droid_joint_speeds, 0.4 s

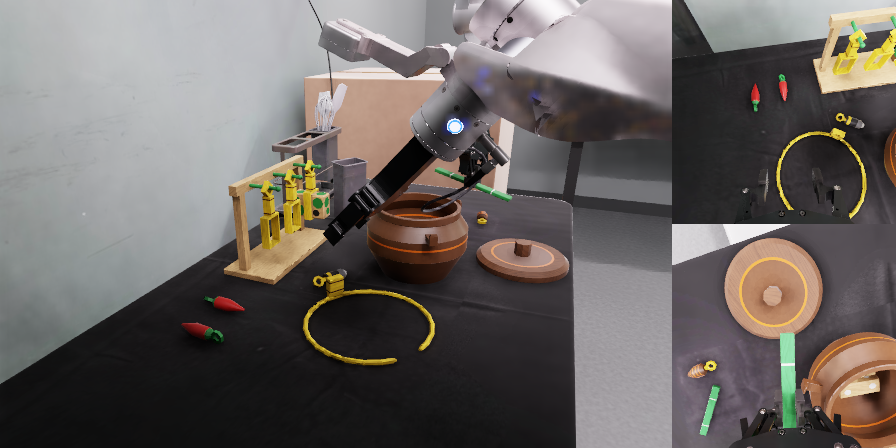R joints 112 21 -126 -90 12 -17 65, 415 -101 137, 0 -3 -100, 23 97 -3, 13. L joints -37 61 42 -120 -106 43 58, 480 249 172, 66 -7 -75, -10 -100 0, 49. Camera 275 695 364, 42 -83 -37, -90 -44 -2

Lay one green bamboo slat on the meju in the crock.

[0.10, -0.35, 0.03, 0.10, 0.20, 0.47, 0.04, 1.00, 0.00, 0.00, 0.00, 0.00, 0.00, 0.00, 0.00, 0.30]
